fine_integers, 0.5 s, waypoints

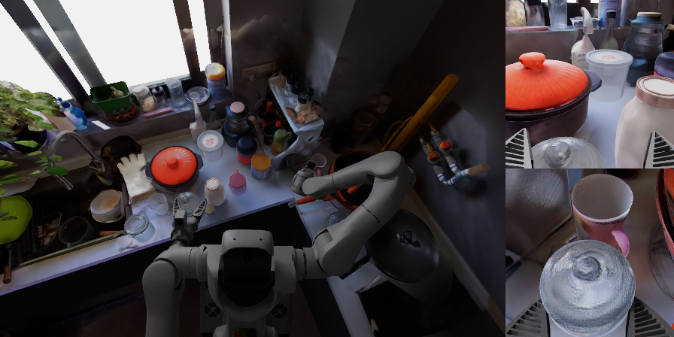R 467 -281 110, 46 -24 -85, -45 -90 1, 82. L 337 259 155, 92 -1 -39, 0 -100 1, 119. Camera -156 4 1301, 50 -2 -86, 0 -100 2
46655,-28136,11008,28303,-6634,7925,8204,33658,25872,15495,26058,67,17308,11940

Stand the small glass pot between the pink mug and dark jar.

50653,-30932,20000,28293,-6669,8164,7483,33658,25872,15495,26058,67,17308,11945
